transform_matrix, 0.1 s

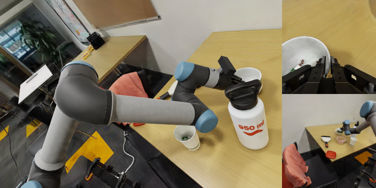R 717 -482 81, 35 -61 -71, -87 -50 0, 10. Camera 199 -628 655, 45 69 -56, 47 -72 -51
matrix: 0.355 -0.865 0.354 0.717 -0.613 -0.501 -0.610 -0.482 0.705 0.000 -0.709 0.081; gripper: 0.010

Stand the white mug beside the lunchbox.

matrix: 0.356 -0.865 0.354 0.717 -0.614 -0.502 -0.609 -0.482 0.705 -0.001 -0.709 0.094; gripper: 0.000
